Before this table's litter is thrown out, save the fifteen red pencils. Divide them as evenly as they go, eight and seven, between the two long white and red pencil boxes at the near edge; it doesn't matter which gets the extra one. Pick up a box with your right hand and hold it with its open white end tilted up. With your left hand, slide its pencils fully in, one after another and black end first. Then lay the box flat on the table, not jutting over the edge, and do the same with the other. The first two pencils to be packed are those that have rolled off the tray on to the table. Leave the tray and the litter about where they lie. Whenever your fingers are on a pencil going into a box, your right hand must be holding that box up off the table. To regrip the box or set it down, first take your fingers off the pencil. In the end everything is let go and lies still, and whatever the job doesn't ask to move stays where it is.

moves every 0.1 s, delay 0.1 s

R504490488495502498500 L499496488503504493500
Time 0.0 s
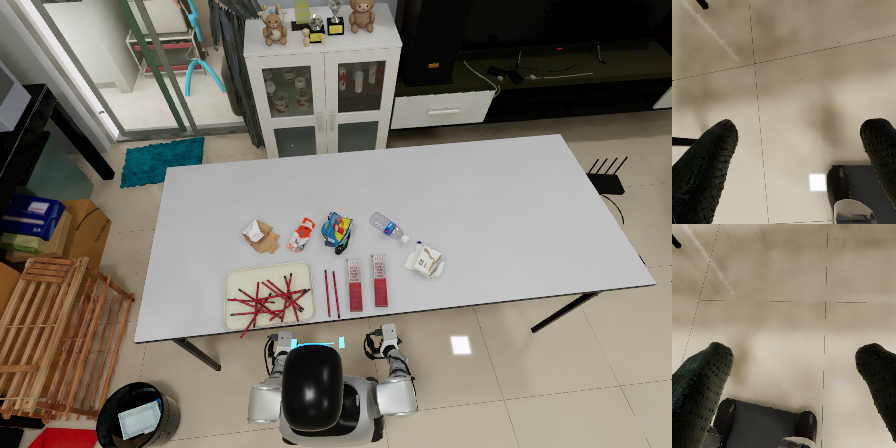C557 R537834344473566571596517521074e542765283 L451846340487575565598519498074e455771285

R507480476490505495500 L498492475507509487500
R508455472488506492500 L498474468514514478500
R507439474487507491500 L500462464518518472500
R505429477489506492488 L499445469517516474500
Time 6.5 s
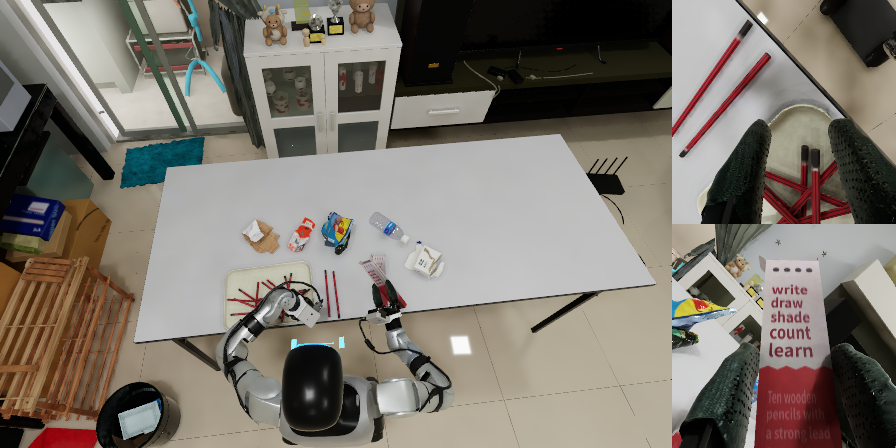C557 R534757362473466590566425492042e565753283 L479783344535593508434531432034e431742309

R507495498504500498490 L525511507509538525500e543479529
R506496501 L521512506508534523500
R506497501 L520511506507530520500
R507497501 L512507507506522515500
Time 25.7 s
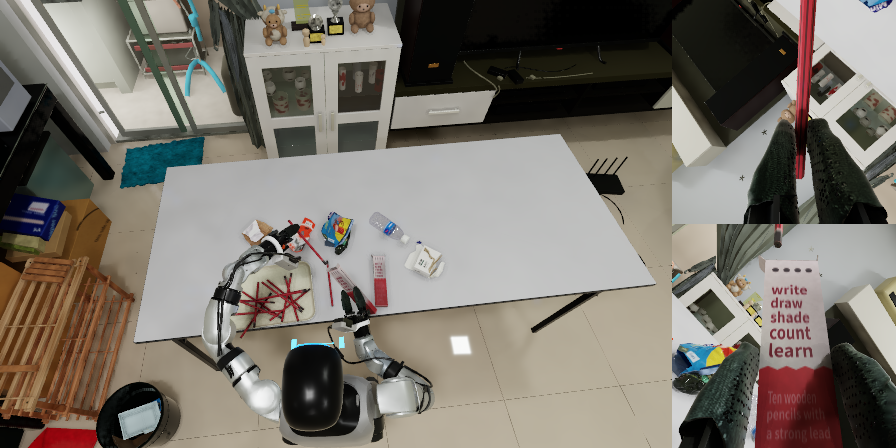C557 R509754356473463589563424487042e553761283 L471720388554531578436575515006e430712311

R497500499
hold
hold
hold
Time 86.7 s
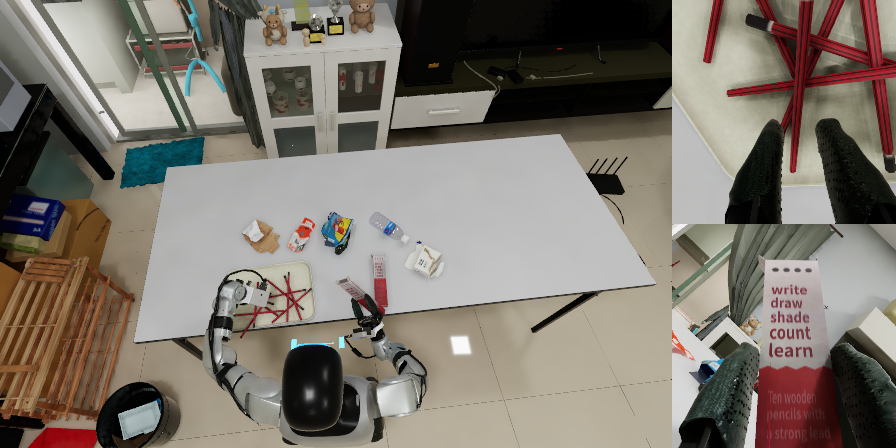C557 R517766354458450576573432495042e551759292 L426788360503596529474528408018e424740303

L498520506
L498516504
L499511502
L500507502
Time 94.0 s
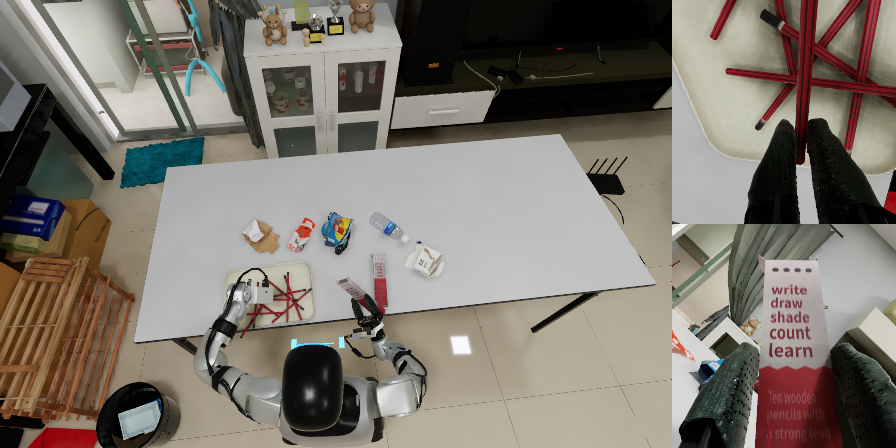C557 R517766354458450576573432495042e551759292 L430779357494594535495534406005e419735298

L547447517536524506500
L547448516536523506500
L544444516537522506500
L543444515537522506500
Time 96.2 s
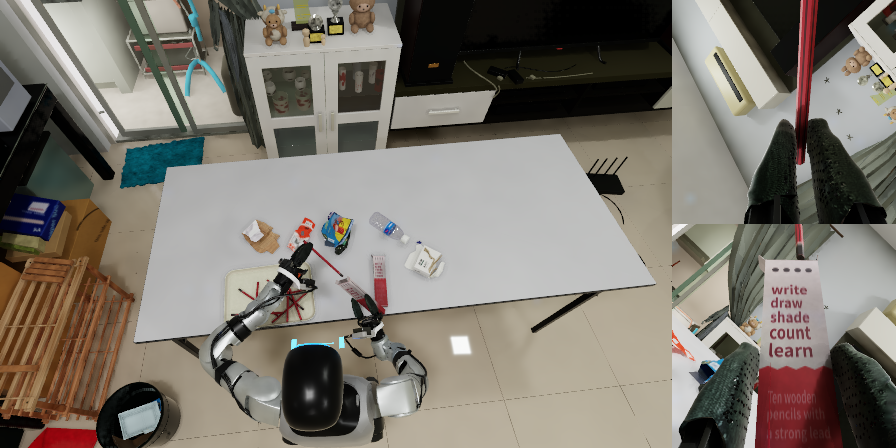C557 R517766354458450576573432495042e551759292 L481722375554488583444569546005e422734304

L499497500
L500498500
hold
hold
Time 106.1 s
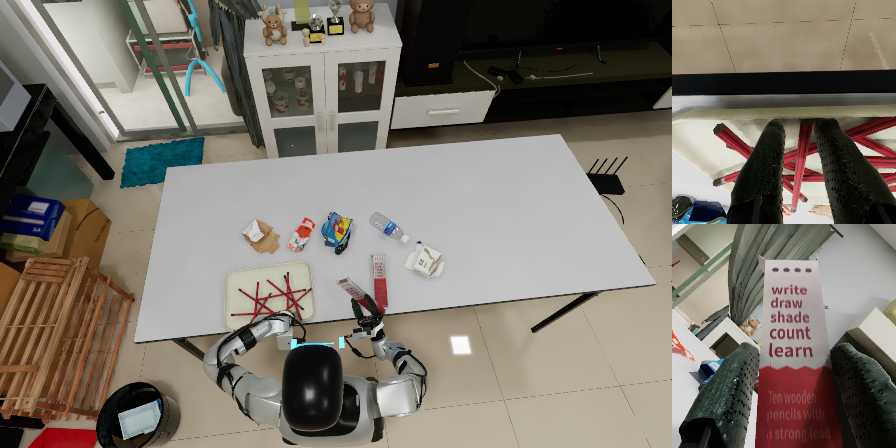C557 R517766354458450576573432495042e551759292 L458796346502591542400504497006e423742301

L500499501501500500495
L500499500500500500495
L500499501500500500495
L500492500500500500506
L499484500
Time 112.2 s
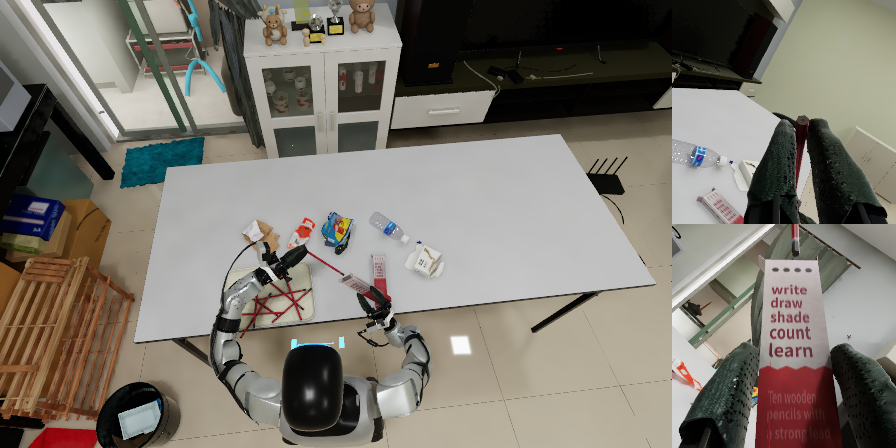C557 R520758356442448563572431510042e553753301 L480711365583479552536450421006e425741304

L507502496
L509505497
L512509497e509514501
L514511496e510515501
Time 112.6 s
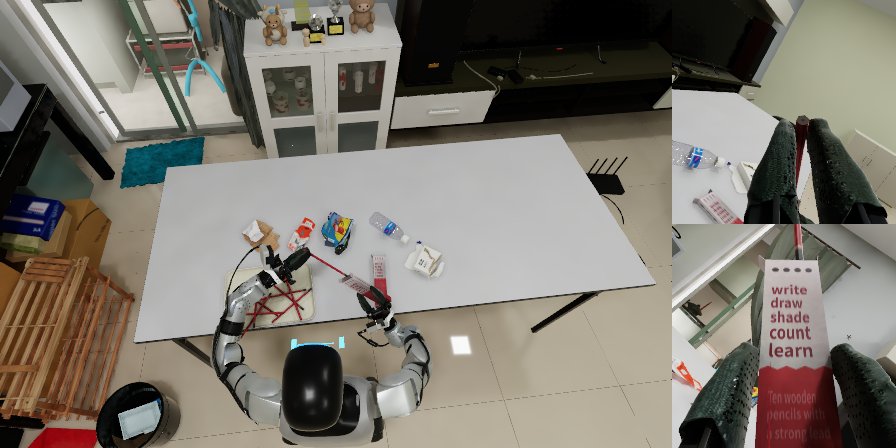C557 R520758356442448563572431510042e553753301 L483713364582476551535451421006e427744303

L513511496
L513512497
L516513497
L523522496
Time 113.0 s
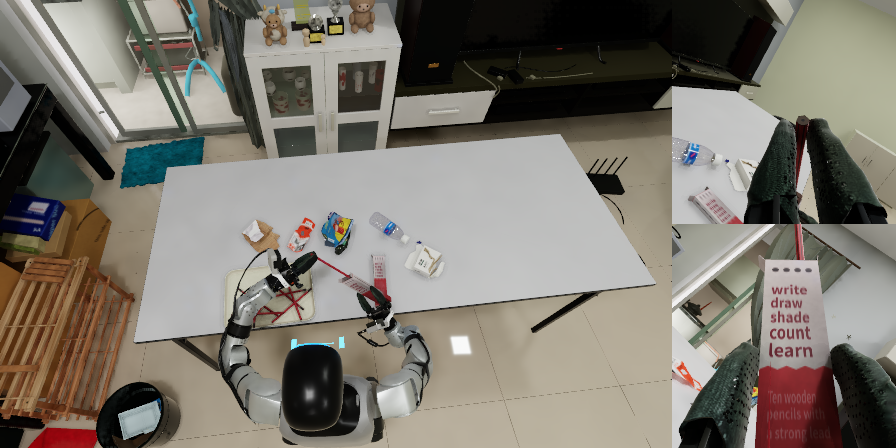C557 R520758356442448563572431510042e553753301 L487718364582476552536451421006e430750303

L528527494
L531530493
L531529493
L532529492
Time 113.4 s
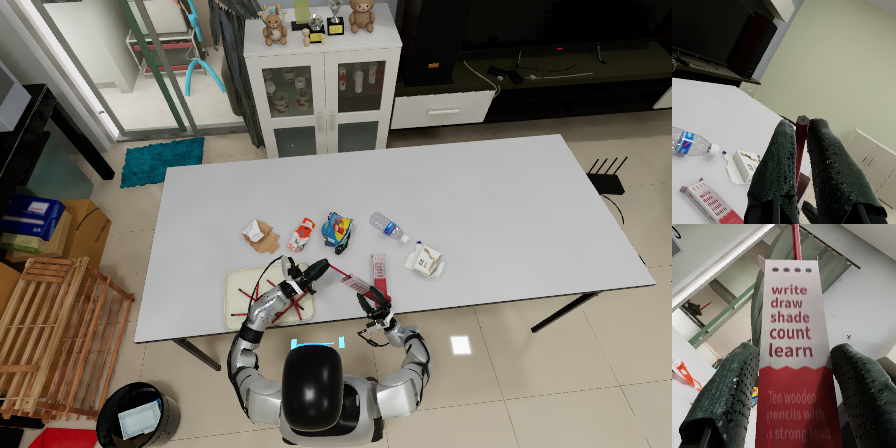C557 R520758356442448563572431510042e553753301 L495727363582477552536450421006e434755302

L532530492
L525524493
L519516494
L511508495502501501529
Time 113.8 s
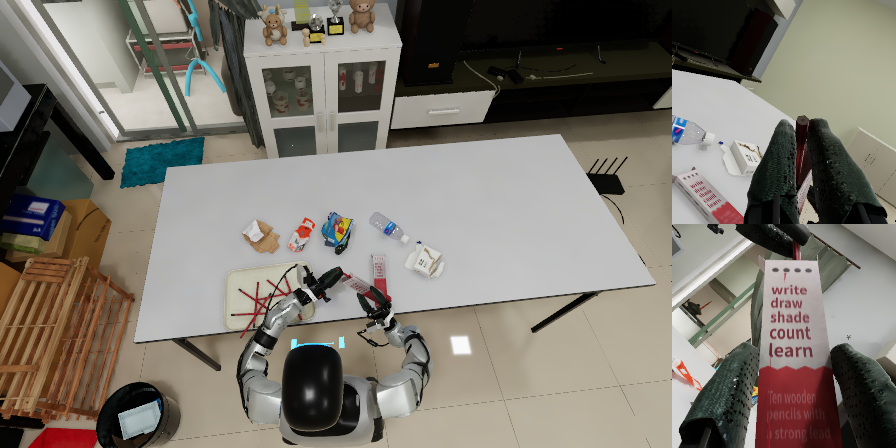C557 R520758357442448563572431509042e553753301 L504736362582477552536451421006e440760300

L507504496501501501529
L505501496501501501518
L505500495
L505500495
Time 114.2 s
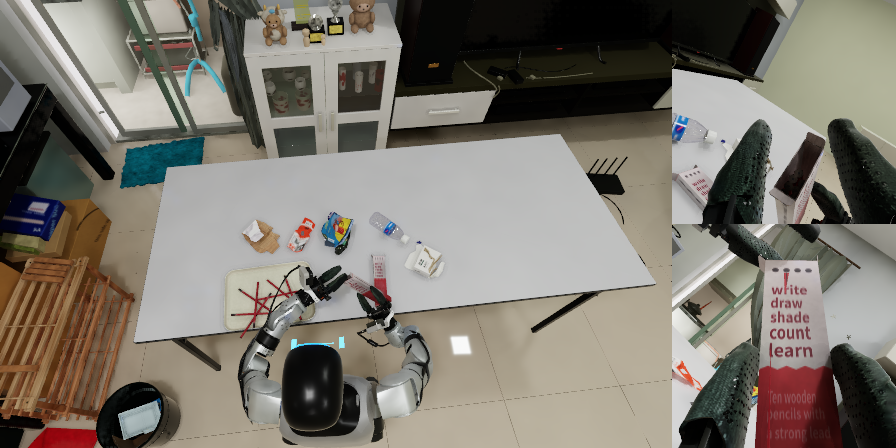C557 R520758356442448563572431509042e553753301 L505738362582477553538451421034e441761300

L505499495
L504499496
L493500493501502501500
L483501490
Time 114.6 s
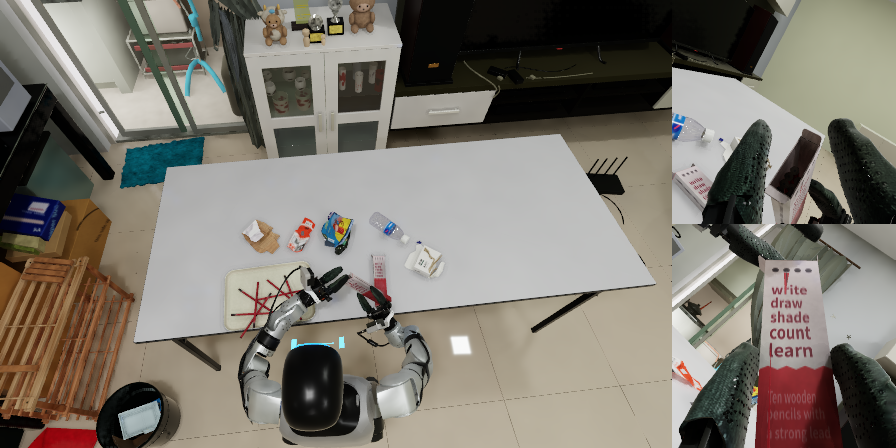C557 R520758356442448563572431509042e553753301 L505738361582478552537452420034e440760300

L476509487508508511500
L474513487515514520500
L477521490519518528500
L481526492519518531500
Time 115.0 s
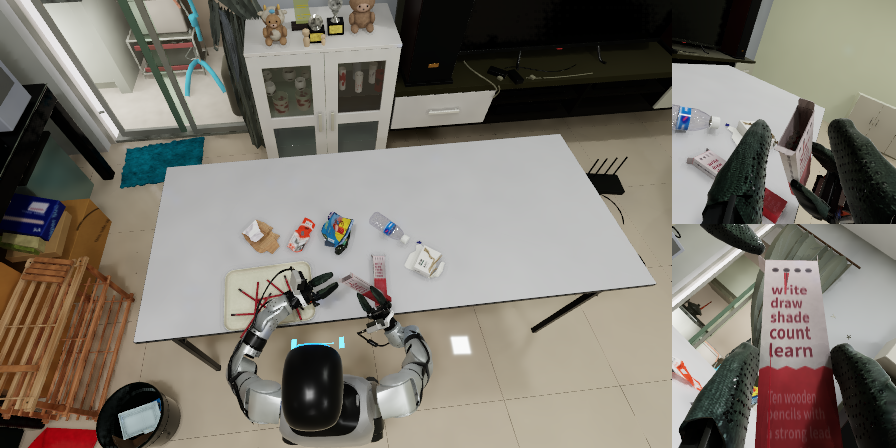C557 R520758356442448563572431509042e553753301 L498742356591486540534469411034e433756299

L482529493519518532500
L481530494520518532500
L480530495520518532500
L479530495520518532500
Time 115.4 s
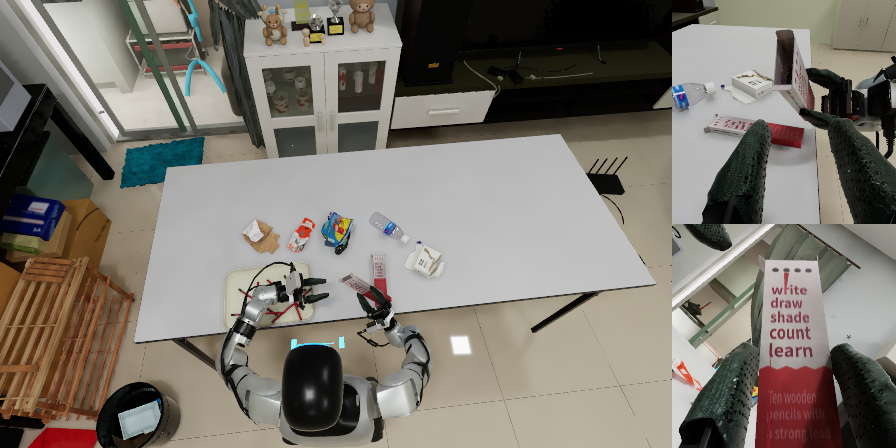C557 R520758356442448563572431509042e553753301 L492751352597516517517503401034e428748303

L478529496521518532500
L477529496521518532500
L477528497521517533500
L477528497521517533500
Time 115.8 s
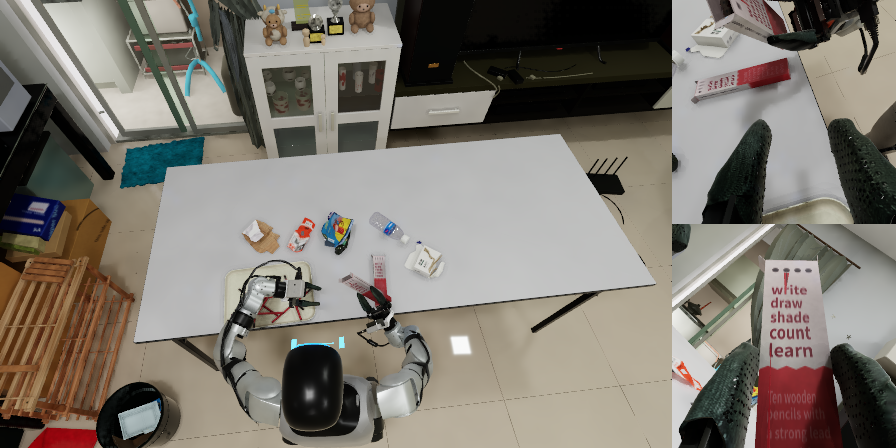C557 R520758356442448563572431510042e553753301 L486761349586550503486528405034e428742307

L477527497521517533500
L478526496521518532500
L477525496522518532500
L478524497522519532500
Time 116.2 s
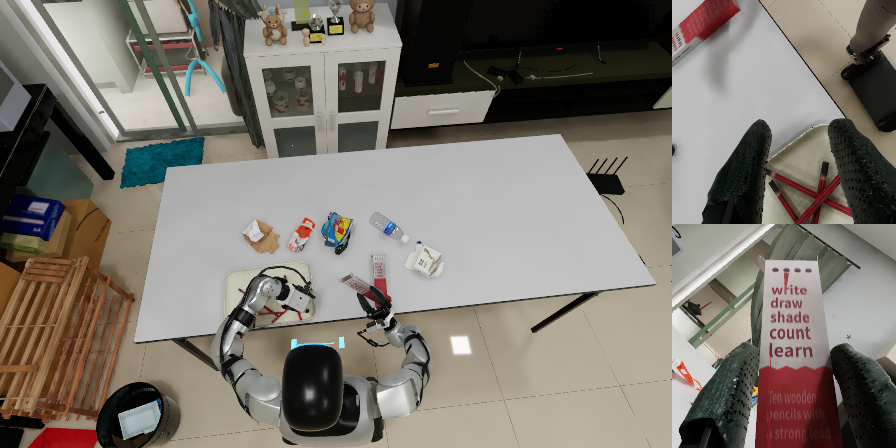C557 R520758356442448563572431510042e553753301 L478773346556583503448538424034e427737308

L478523498522518532500
L479522499522518532500e497490500
L480520501521516529500e497491499
L481518501519514526500
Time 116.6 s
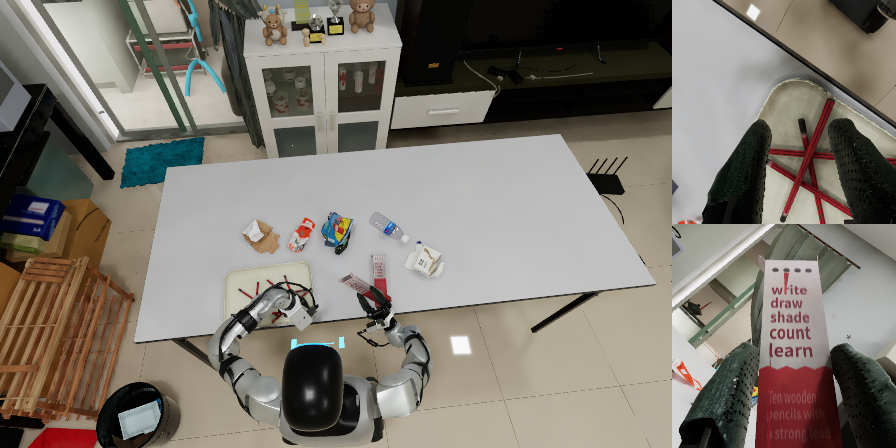C557 R520758356442448563572431510042e553753301 L471781344523596516418528450034e426735308

L485514501514509519500
L489508503511506514500
L492504504506502507500
L495501504503499503500
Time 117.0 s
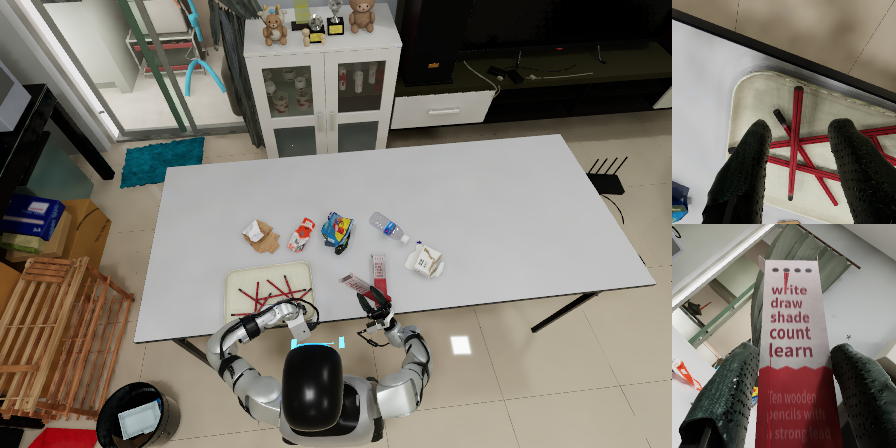C557 R520758356442448563572431510042e553753301 L467786343507596526408517463034e426735307

L496499504
L497499504
L497499504
L497499504
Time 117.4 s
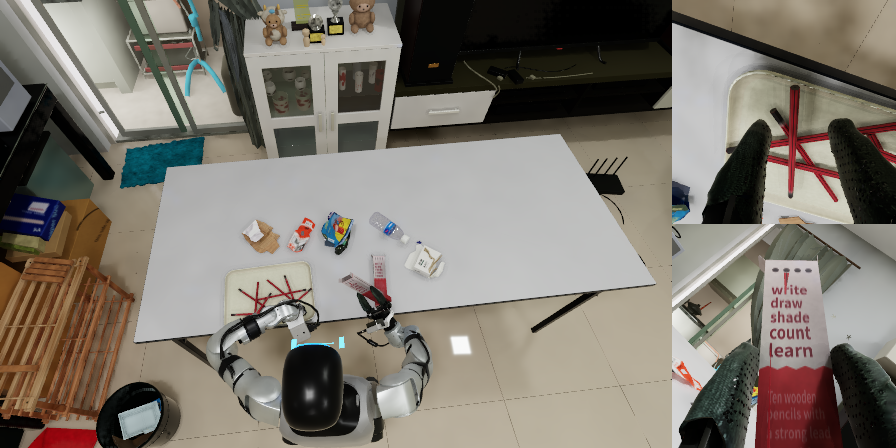C557 R520758356442448563572431510042e553753301 L467786344507596527409517463034e426735307

L497499503
L498499503
L499499502
hold
hold
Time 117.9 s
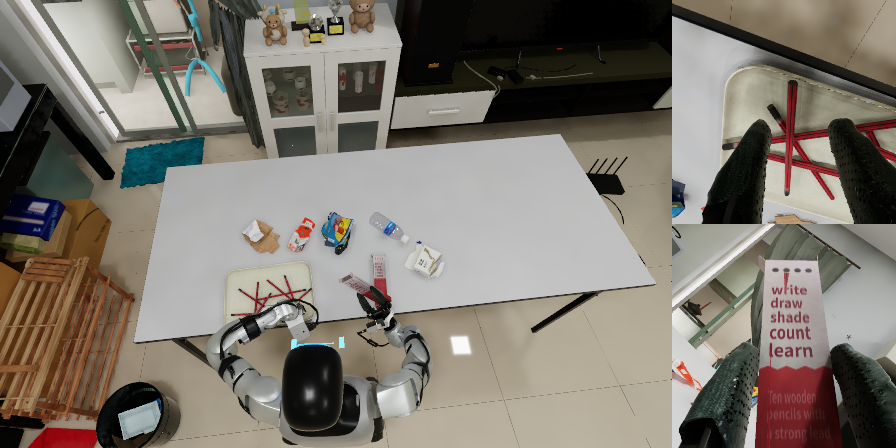C557 R520758356442448563572431510042e553753301 L466786344506596527409517462034e426735307

hold
L501506506501501500483
L503513512502502499483
L503520513502501499491
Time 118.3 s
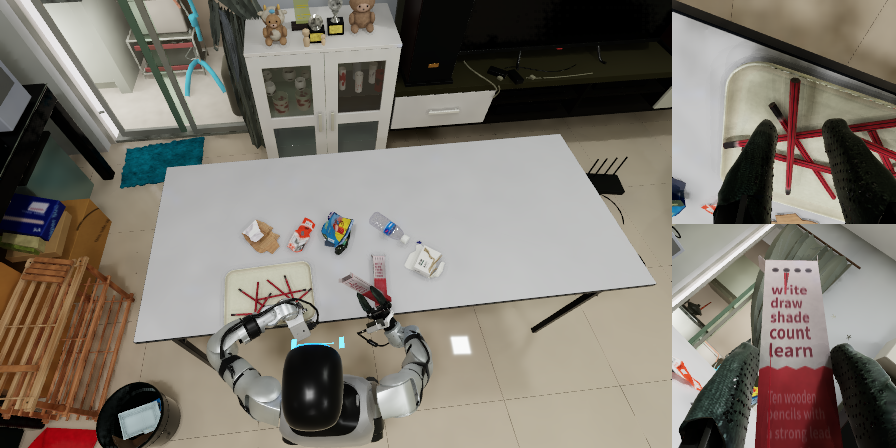C557 R520758356442448563572431510042e553753301 L466786346507596528409518462022e426735308

L501523510
L500520507
L500516505
L500511502
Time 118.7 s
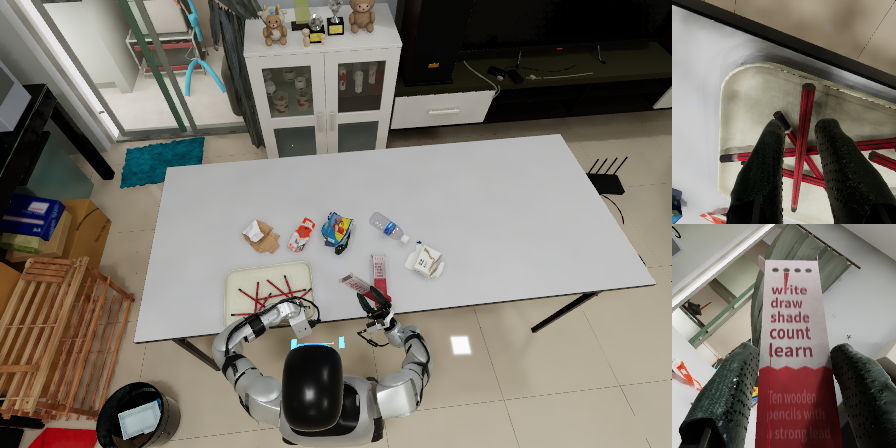C557 R520758356442448563572431510042e553753301 L467793349508595530409519462018e429738309

L501508500
L501505499
L501503498
L501502498499501500483
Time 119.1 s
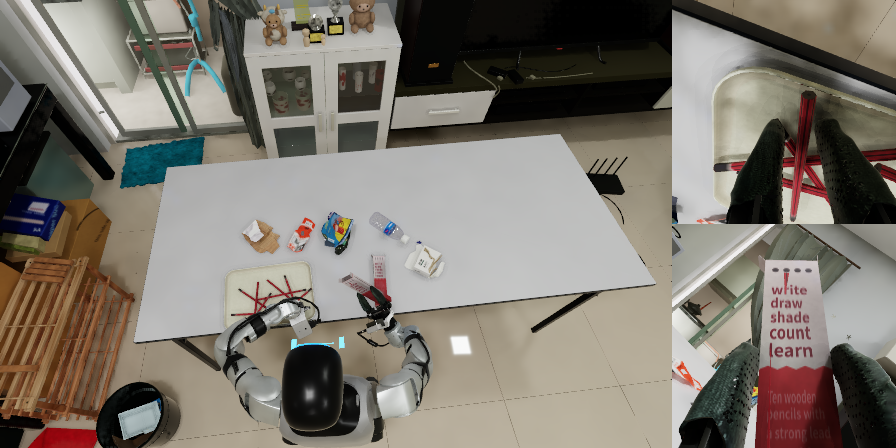C557 R520758356442448563572431510042e553753301 L467795350507595530409519462018e430739309

L501502498499501500483
L501502498499501500495
L501501499
L501501499
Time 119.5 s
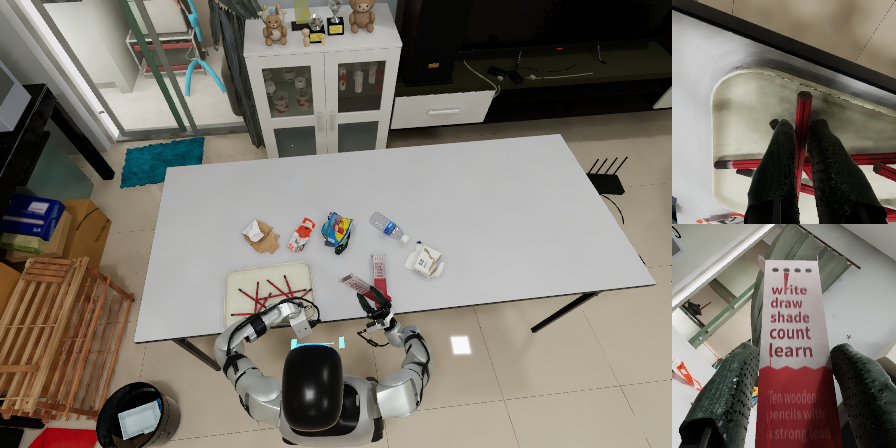C557 R520758356442448563572431510042e553753301 L467795350507595530409519462005e430739309

L501501498
L501494498499501500506
L501486498
L502469500495497493500
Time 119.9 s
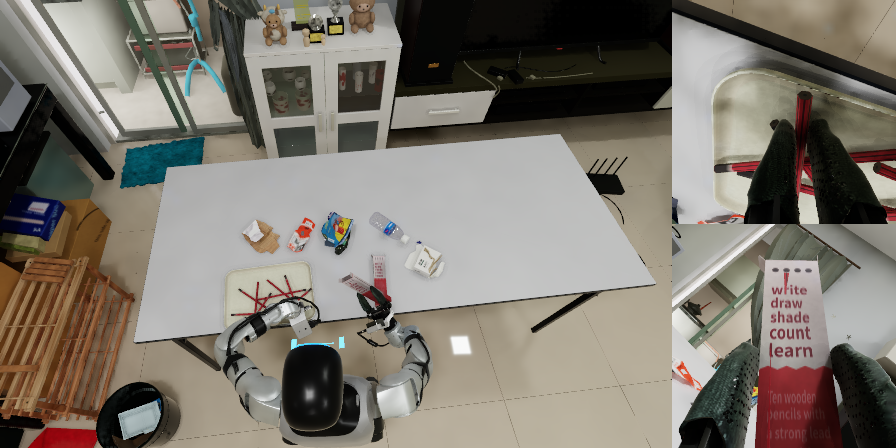C557 R520758356442448563572431510042e553753301 L467794349507596528409518463006e429738309

L504454504492492486500
L507450506486487476500
L508453506482484470500
L508454506480483466500
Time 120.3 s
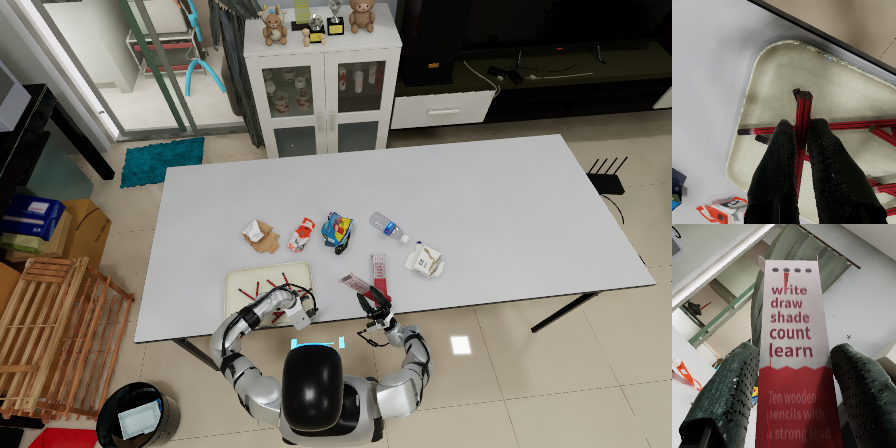C557 R520758356442448563572431510042e553753301 L468782350521596519417528452006e428733310

L508452508480482465500
L508451509480482465500
L507450510480482465500
L508450509480482465500
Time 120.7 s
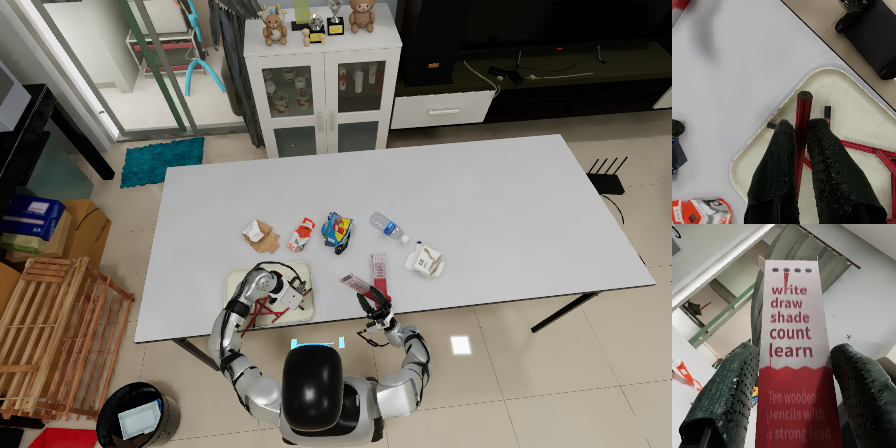C557 R520758356442448563572431510042e553753301 L471767352555584505445540426006e428731310

L507449509480482465500
L506449509480482465500e498493499
L506449509480482464500e495494497
L506451509479482465500
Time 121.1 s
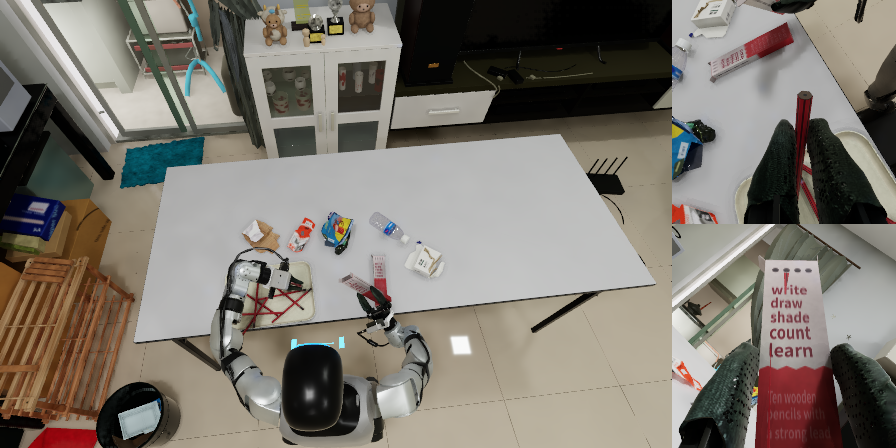C557 R520758356442448563572431510042e553753301 L474749356586552504484534407006e428731310

L506452509479482465500
L505450508479483465500
L505449508480483465500
L506449508480483465500
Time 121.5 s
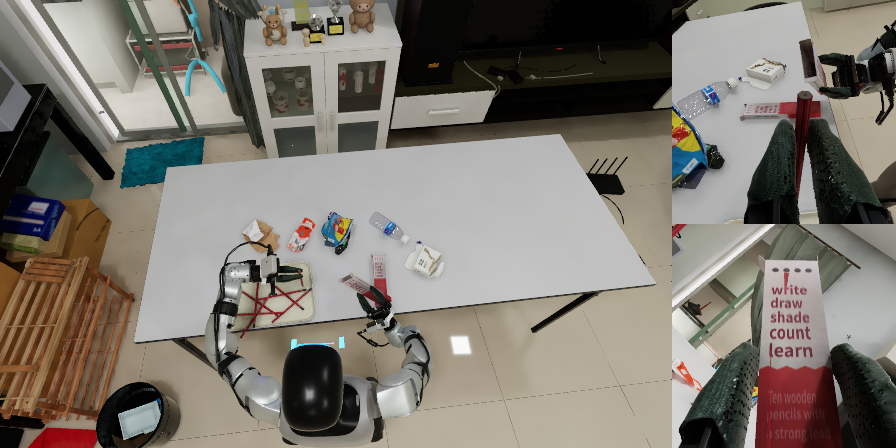C557 R520758356442448563572431510042e553753301 L475734360597517518516509402006e425731307

L505448507480484465500
L505447506480484465500
L504447506480484465500
L506454504483486468500
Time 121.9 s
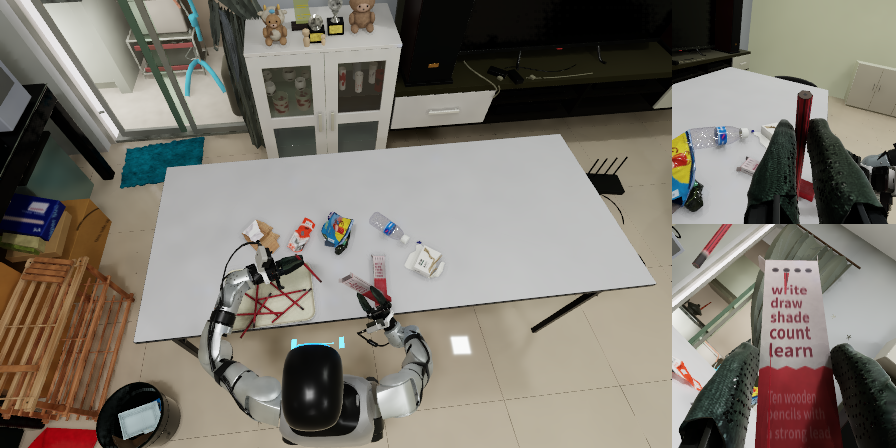C557 R520758356442448563572431510042e553753301 L477719364590485540536473410006e422734303

L508460502485487471500
L511476500491491480500
L513489497496495488500e509522501
L507495498500498495500e508517502
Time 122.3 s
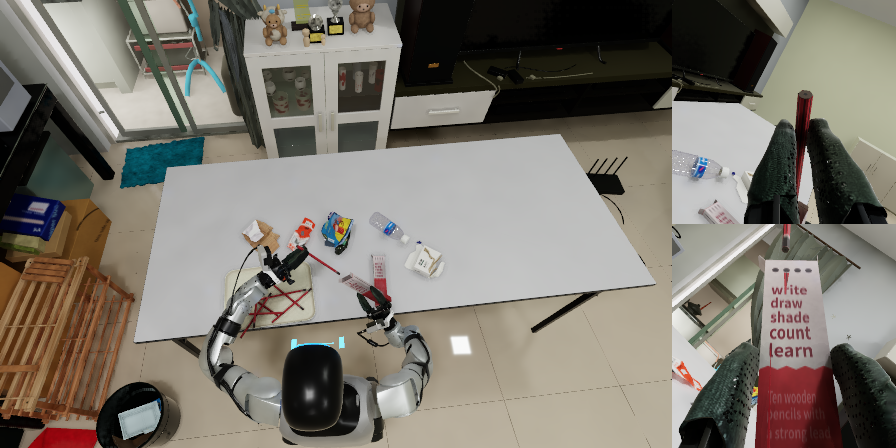C557 R520758356442448563572431510042e553753301 L481713366579471554536450421006e422738301

L501494498502498499500
L497492499503498501500
L499494498
L499495498
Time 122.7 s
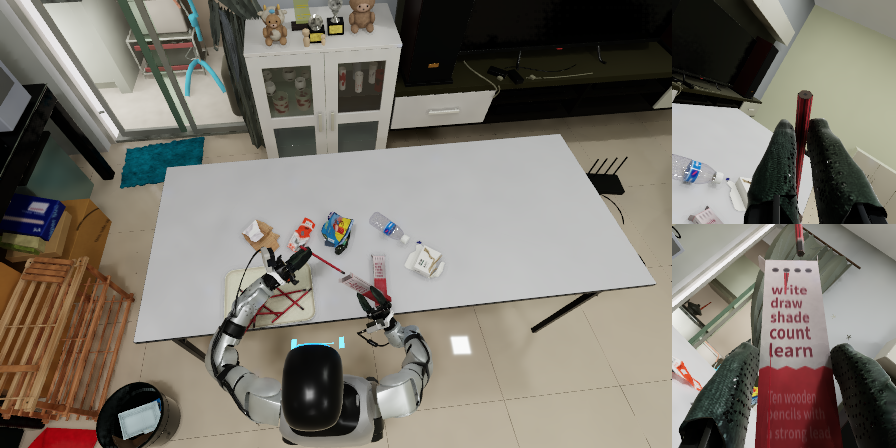C557 R520758356442448563572431510042e553753301 L482712366578470555536450421006e424742302

L499495498
L499497499
L499498500
hold
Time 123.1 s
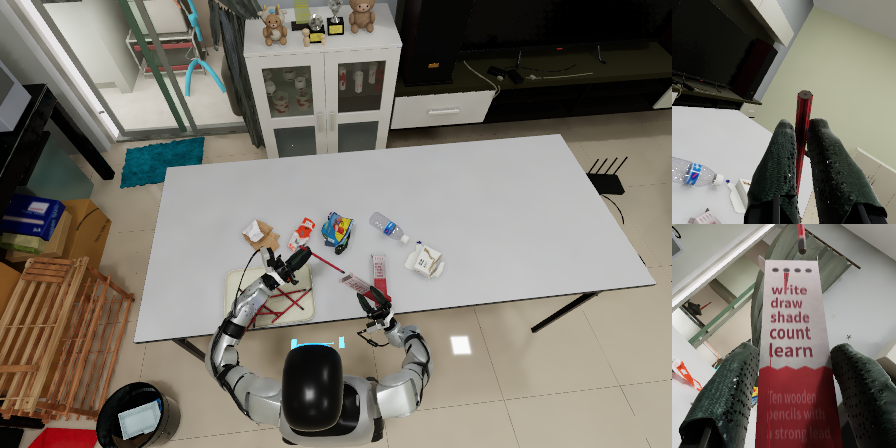C557 R520758356442448563572431510042e553753301 L482712365578469555537451421006e424742302

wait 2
L503502499
L506506499499501499500
L508508498
L508510499
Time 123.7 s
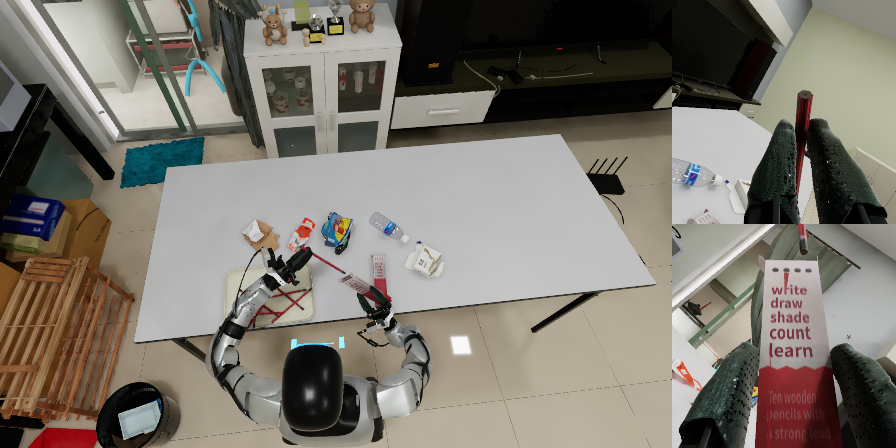C557 R520758356442448563572431510042e553753301 L483712365578468555536451421006e424743302

L511512498e509515501
L513514498e511517501
L513514498
L511512498
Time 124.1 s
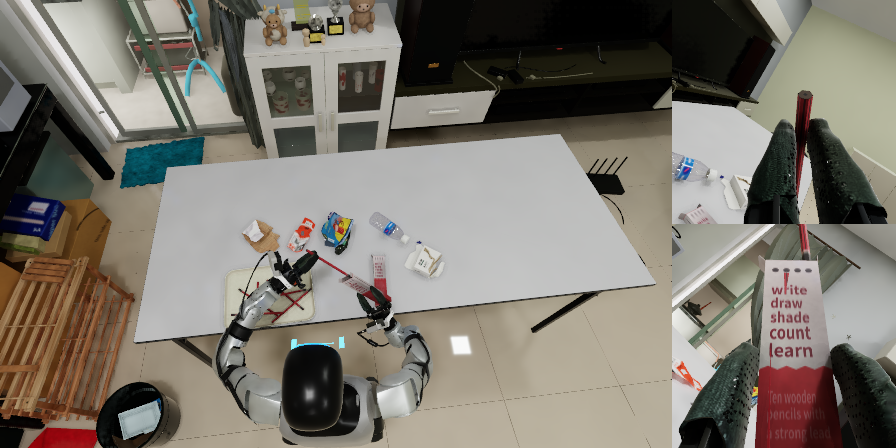C557 R520758356442448563572431510042e553753301 L486716364578469554535450421006e427747302

L514514497
L517518496
L526528493
L534536491
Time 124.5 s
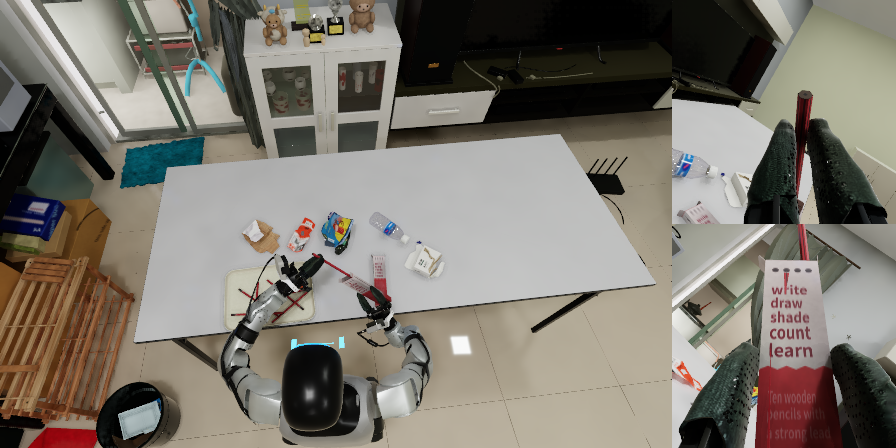C557 R520758356442448563572431510042e553753301 L491721364577469555536450421006e430751302

L540540490
L541541491
L530533494
L520523495
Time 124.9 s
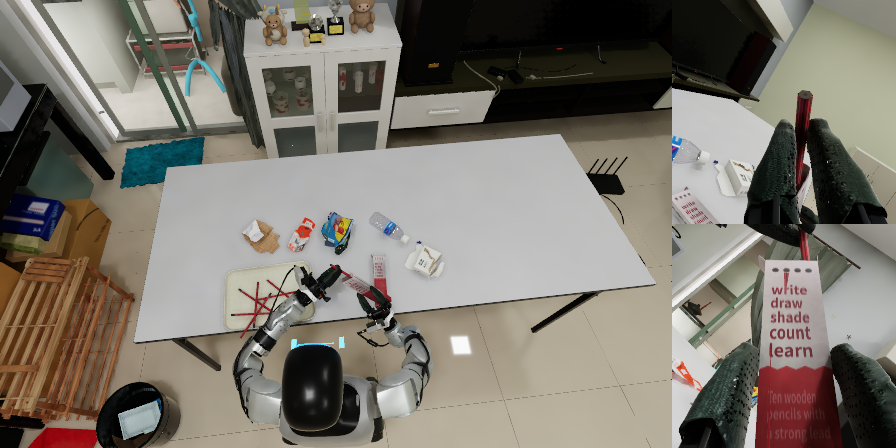C557 R520758356442448563572431510042e553753301 L503734361577468555536449421006e437758301

L511511495500501502529
L507506495500501501529
L505504496500501501518
L505503496
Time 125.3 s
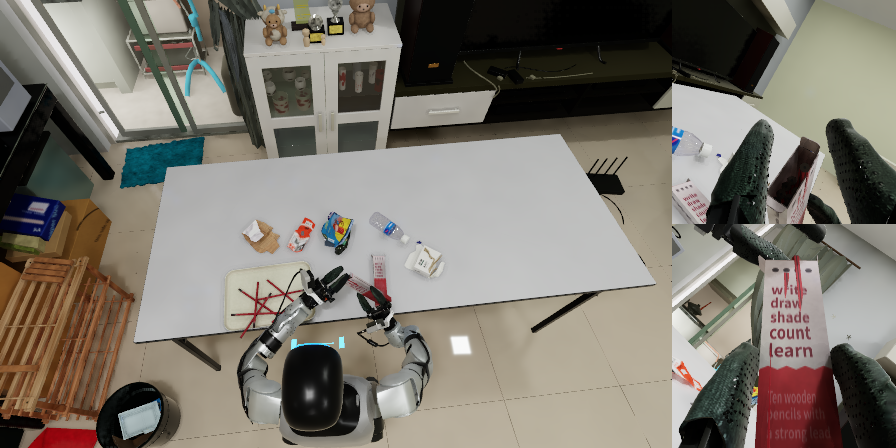C557 R520758356442448563572431510042e553753301 L506737361577469556537451421032e440760300

L505503496
L505502496
L504502497
L496501494
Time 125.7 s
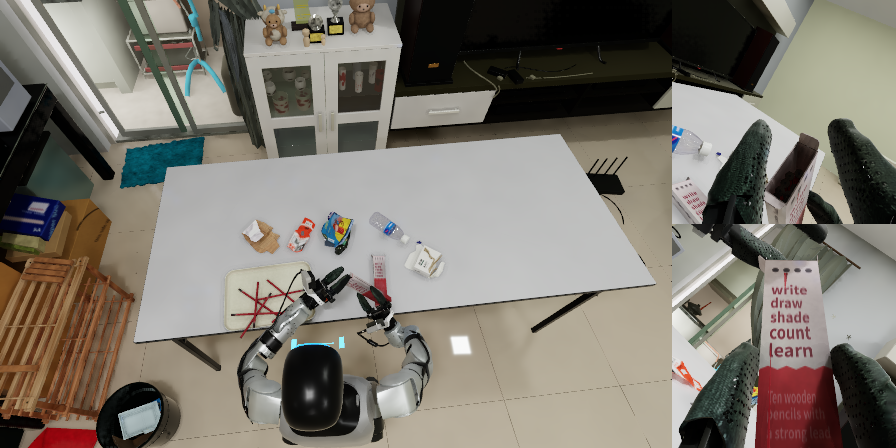C557 R520758356442448563572431510042e553753301 L507738361578470555537451421034e439760299

L488500492
L474499488
L464495487
L460495488
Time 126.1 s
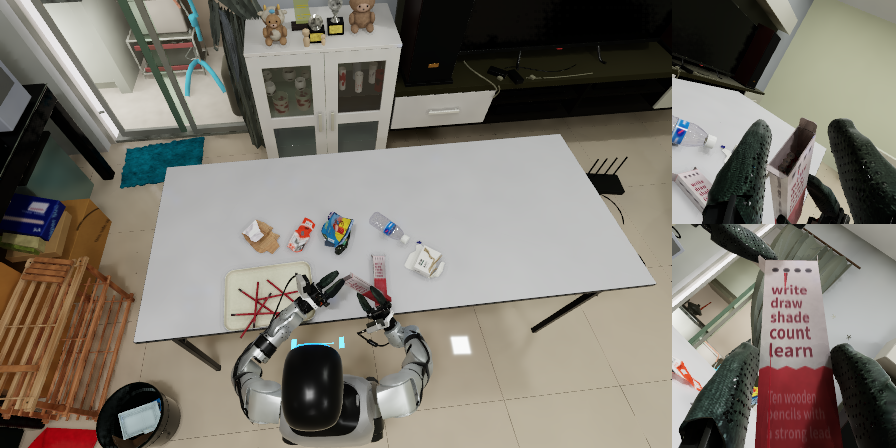C557 R520758356442448563572431510042e553753301 L499740357578472556538451422034e434759295

L461493490500502497500
L469493493500501497500
L476493496
L487494498
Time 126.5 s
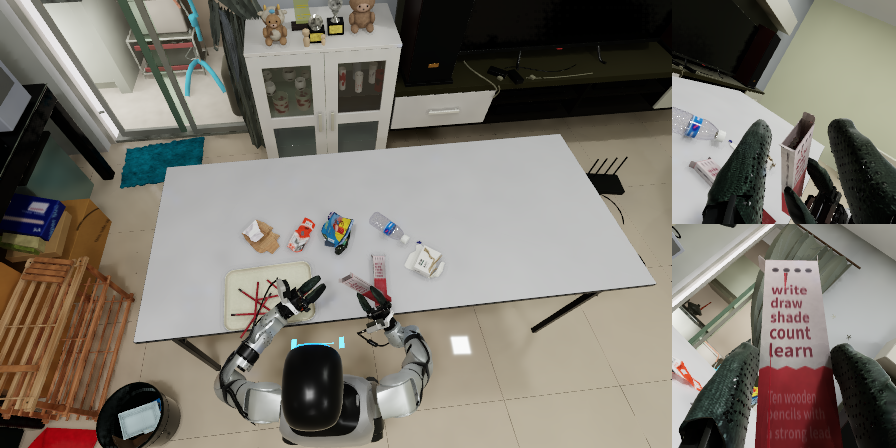C557 R520758356442448563572431510042e553753301 L488739354578471555537450421034e427757290

L493496500
L497497500
L498499500
L498499500
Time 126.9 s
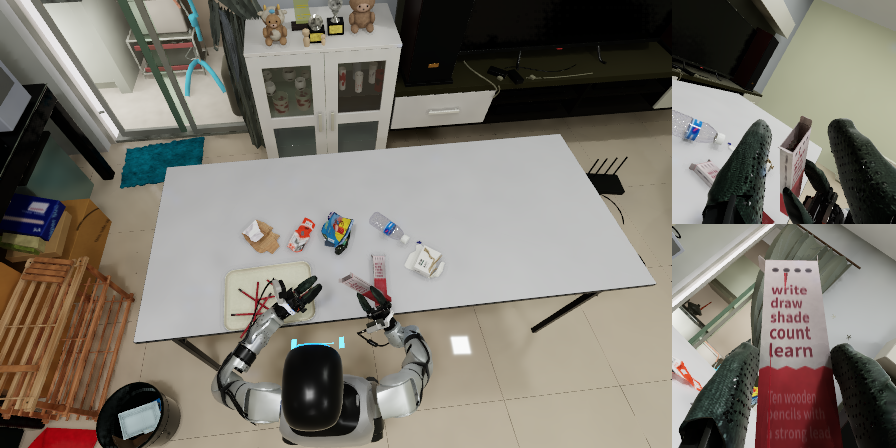C557 R520758356442448563572431510042e553753301 L487738354578470555536450421034e426756289

L498499500
hold
hold
hold
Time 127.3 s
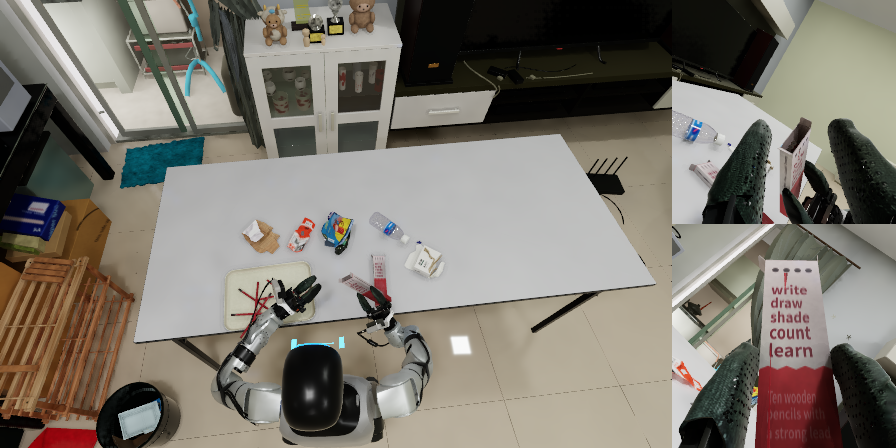C557 R520758356442448563572431510042e553753301 L486738354578469555536450421034e425756289

hold
R499503505493503503490 L491509503495497507500
R498507510486506507490 L482518505489494514500
R500508518478512513490 L470529509481490523500
R498510524473514515490 L463534510476487528500
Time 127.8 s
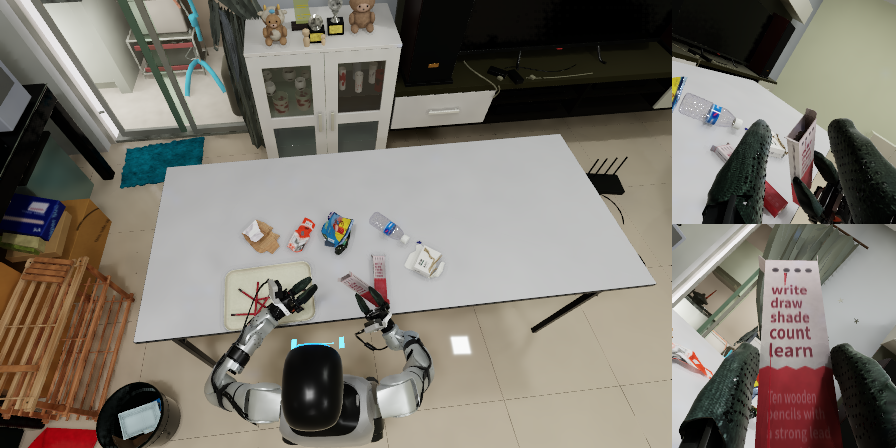C557 R519762358446455571574435515042e554755297 L482742355578484561546448428034e422751287

R498511527469516517490 L459538511474486530500
R496513527467515517490 L458539511473486530500
R496515525466515516490 L456540511473485531500
R495517524466515516490 L452544511472484532500
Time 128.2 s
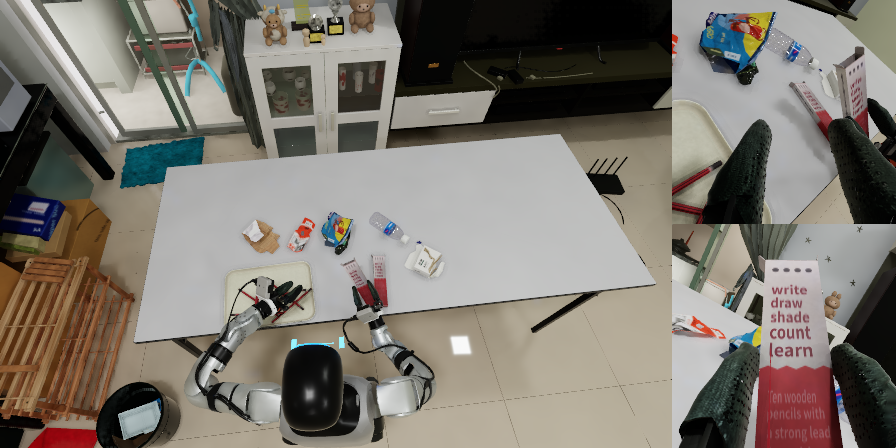C557 R518767368471481594589459520042e554758290 L466756360561536570578455456034e415738287

R494519522466515516490 L451548508470484533500
R494520521466514515490 L449549507470484533500
R495521520467514515490 L448549506470484534500e520503537
R496523519466514514490 L445550504469483535500e527505541
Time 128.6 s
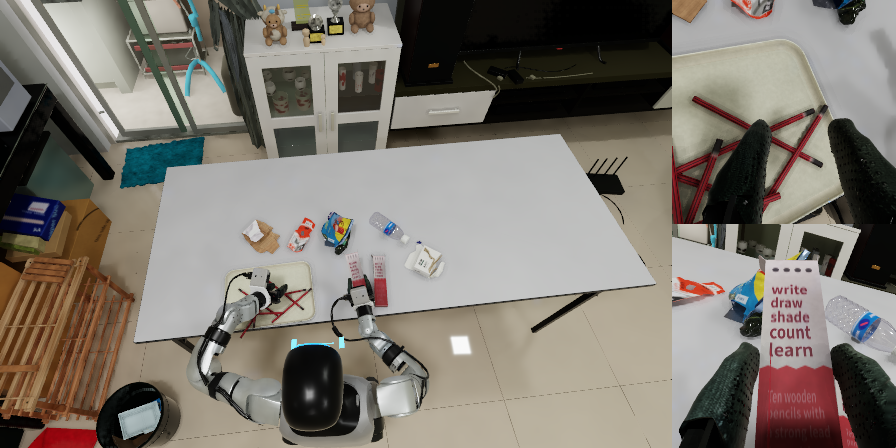C557 R516774376489517598598484514042e549759294 L452770364528576559596479482034e419734297

R498531514469512511490 L447543503472484532500
R501540510471510508490e475496519 L446537503476485531500
R504540504479507504490 L456528501482488524500
R504534502485504501490 L465521499486490519500
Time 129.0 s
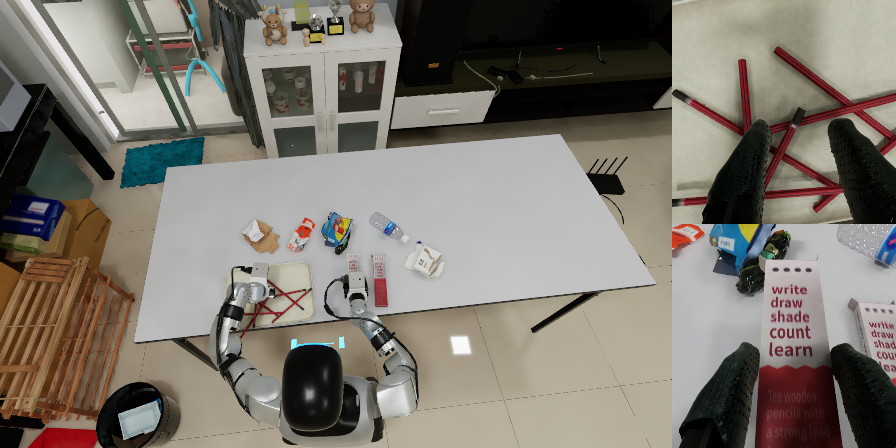C557 R515786380497549587600499505042e541758301 L439784366494593536600508497034e428735309

R503524501493501500490 L476511498492494511500
R500517501 L486504499496497506500
R499509501 L490500500499498504500
R498505502 L494498501500499503500
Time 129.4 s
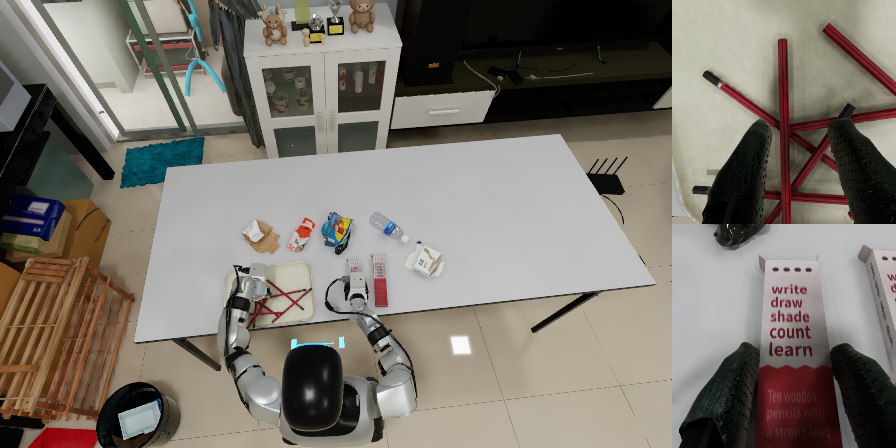C557 R516794379498556583600499503042e539758302 L435787365486595528599515501034e432734313

R497504501 L495498502
R497504500 L496498502
R497503498500499499521 L496499501
R497503498500498499521
